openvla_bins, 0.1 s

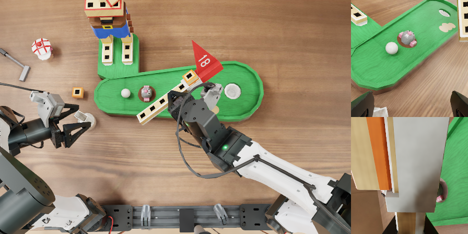R -6 -54 791, -47 -57 67, 44 51 74, 16. L -254 -1 801, 78 -31 55, 60 63 -50, 72. Camera 907, -1 -28 -96

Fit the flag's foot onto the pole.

128 128 128 128 128 128 9 121 134 134 137 126 118 185
